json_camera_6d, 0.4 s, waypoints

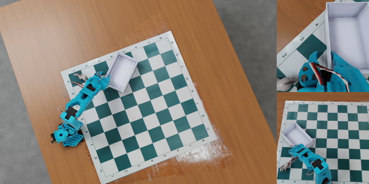R -142 -73 1504, 31 -40 86, 89 45 -11, 25. Camera 1498, 0 -17 -99
{"arm": {"position": [-0.142, -0.073, 1.504], "rotation": [0.347, -0.795, -0.498, 0.886, 0.453, -0.105], "gripper": 0.025}}

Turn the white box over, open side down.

{"arm": {"position": [-0.149, -0.073, 1.508], "rotation": [0.339, -0.796, -0.501, 0.889, 0.445, -0.104], "gripper": 0.012}}
